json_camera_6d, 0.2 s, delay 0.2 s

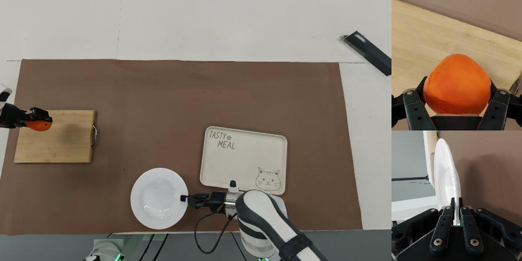R -44 262 632, -92 5 39, 39 14 91, 9. L -609 -31 641, -2 15 99, 95 -29 7, 71. Camera 757, 2 -15 -99
{"right": {"position": [-0.044, 0.262, 0.632], "rotation": [0.015, -0.988, 0.151, 0.389, 0.145, 0.910], "gripper": 0.009}, "left": {"position": [-0.609, -0.031, 0.641], "rotation": [-0.301, -0.943, 0.142, 0.954, -0.294, 0.066], "gripper": 0.071}}

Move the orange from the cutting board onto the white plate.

{"right": {"position": [0.014, 0.241, 0.636], "rotation": [0.017, -0.988, 0.153, 0.406, 0.147, 0.902], "gripper": 0.000}, "left": {"position": [-0.606, -0.031, 0.641], "rotation": [-0.295, -0.945, 0.141, 0.955, -0.289, 0.062], "gripper": 0.030}}
